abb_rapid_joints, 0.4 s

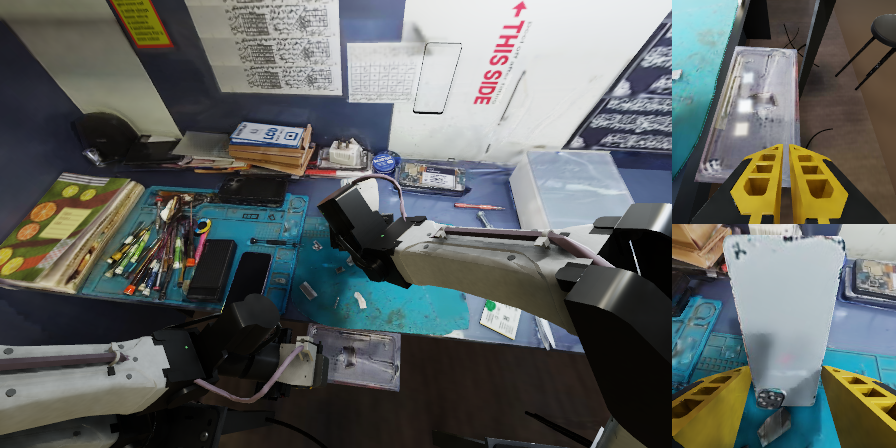R joints 48 117 71 -6 27 30, 381 6 51, 70 11 -71, 15 -99 0, 67. L joints -49 81 11 17 27 31, 107 71 -4, 0 -69 -72, -100 -1 0, 4. Camera 56 -2 560, 53 9 -84, 10 -99 -5
T_ROB_R: MoveAbsJ [48.2,116.9,70.7,-6.3,27.0,30.1], vmax, fine, tool0;
T_ROB_R: g_MoveTo 67.1;
T_ROB_L: MoveAbsJ [-49.5,81.3,10.6,17.0,27.1,30.8], vmax, fine, tool0;
T_ROB_L: g_MoveTo 4.2;

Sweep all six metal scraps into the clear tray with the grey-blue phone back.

T_ROB_R: MoveAbsJ [54.5,109.4,59.5,-6.4,29.7,36.2], vmax, fine, tool0;
T_ROB_R: g_MoveTo 47.5;
T_ROB_L: MoveAbsJ [-49.3,81.3,10.7,17.0,27.5,30.8], vmax, fine, tool0;
T_ROB_L: g_MoveTo 0.0;
